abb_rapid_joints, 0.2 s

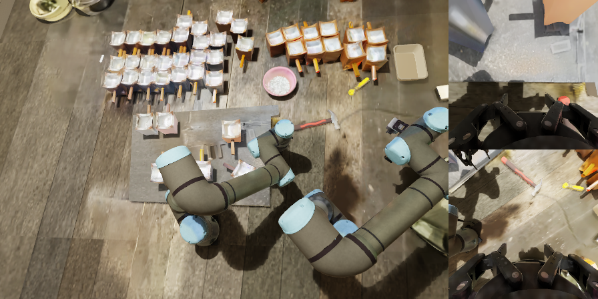R joints 40 -108 111 -93 -90 80, 329 -494 283, 0 0 -100, 77 -64 0, 88. L joints 32 -73 112 -127 -89 34, 392 -55 53, 0 6 -100, 100 -1 0, 87. Camera 1 -2 1441, 27 15 -95, 4 -99 -14
T_ROB_R: MoveAbsJ [39.7,-108.4,111.3,-93.0,-90.3,80.2], vmax, fine, tool0;
T_ROB_R: g_MoveTo 87.6;
T_ROB_L: MoveAbsJ [32.2,-73.0,112.2,-126.9,-88.8,33.7], vmax, fine, tool0;
T_ROB_L: g_MoveTo 87.2;

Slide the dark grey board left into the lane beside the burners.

T_ROB_L: MoveAbsJ [32.1,-72.8,112.5,-127.3,-88.7,33.8], vmax, fine, tool0;
T_ROB_L: g_MoveTo 87.6;
